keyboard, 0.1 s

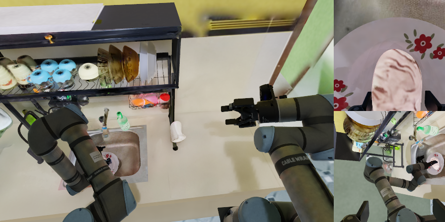R 194 495 423, -91 37 20, 39 92 7, 87. L -499 1220 580, -8 97 24, 95 0 32, 73. Camera 1261, -2 74 67, 100 3 0

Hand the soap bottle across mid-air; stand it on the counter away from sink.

L> r6 x1
